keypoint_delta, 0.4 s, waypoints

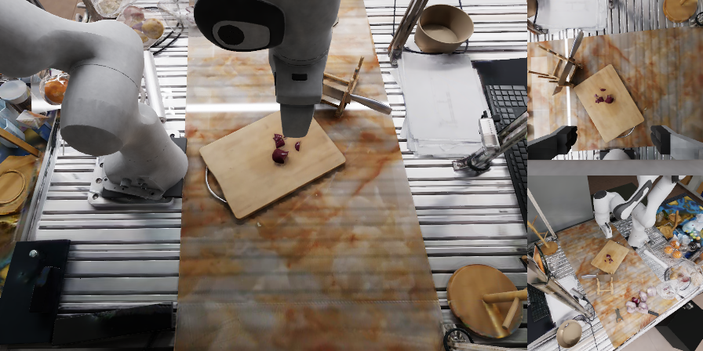R 46 507 368, 0 100 3, -2 3 -100, 78. Camera 827, -1 92 40, 100 1 0

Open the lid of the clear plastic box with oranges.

R489502544481501486518499512
